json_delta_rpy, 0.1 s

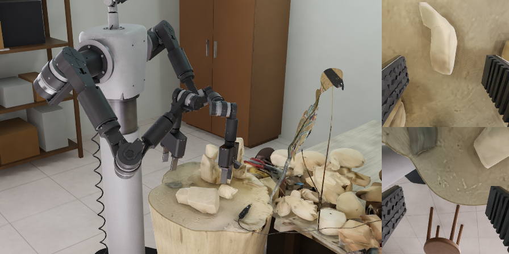R 314 -183 174, -15 1 -99, 75 -65 -12, 64. L 510 -59 84, -3 -18 -98, -2 -98 18, 58. Camera 948 -1675 914, -32 88 -34, 94 34 0

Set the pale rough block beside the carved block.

{"left": {"position": {"x": 0.1, "y": -0.4, "z": 15.6}, "grip": 0.71}}
